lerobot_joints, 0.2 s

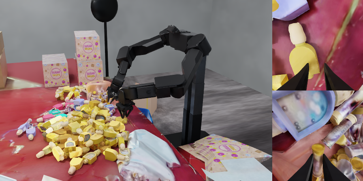R joints -67 15 99 -72 -50 -6 70, 527 -63 27, 35 -17 -92, 82 -41 39, 17. L joints 55 -34 -62 60 56 -47 -70, 512 225 39, 3 -17 -98, -93 -36 3, 28. Camera 995 1745 787, -32 -88 -34, -94 35 0
{"right_j1.pos": -66.8, "right_j2.pos": 15.0, "right_j3.pos": 98.6, "right_j4.pos": -72.3, "right_j5.pos": -49.6, "right_j6.pos": -6.5, "right_j7.pos": 70.3, "right_grip.pos": 17, "left_j1.pos": 55.0, "left_j2.pos": -33.9, "left_j3.pos": -62.3, "left_j4.pos": 60.4, "left_j5.pos": 55.9, "left_j6.pos": -46.8, "left_j7.pos": -69.8, "left_grip.pos": 28}

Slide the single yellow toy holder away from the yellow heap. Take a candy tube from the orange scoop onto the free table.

{"right_j1.pos": -68.6, "right_j2.pos": 16.0, "right_j3.pos": 99.3, "right_j4.pos": -76.7, "right_j5.pos": -50.5, "right_j6.pos": -7.5, "right_j7.pos": 72.6, "right_grip.pos": 9, "left_j1.pos": 55.9, "left_j2.pos": -35.2, "left_j3.pos": -61.7, "left_j4.pos": 62.2, "left_j5.pos": 57.3, "left_j6.pos": -44.9, "left_j7.pos": -71.6, "left_grip.pos": 44}
